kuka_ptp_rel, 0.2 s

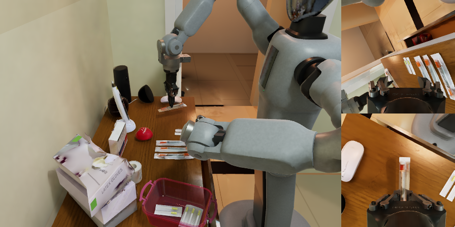R joints -107 -77 46 103 -30 43 -2, 439 -200 66, 0 0 -100, -43 90 0, 12. L joints -52 -9 107 -114 63 -45 -26, 352 107 132, 0 -87 -50, 42 45 -79, 69. Camera 429 884 665, 1 -86 -51, -100 -1 0

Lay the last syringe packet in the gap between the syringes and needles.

R: PTP_REL {A1 0.74, A2 -1.43, A3 0.36, A4 1.91, A5 4.92, A6 -3.43, A7 -3.09}
R: GRIP(0.0)
L: GRIP(69.8)
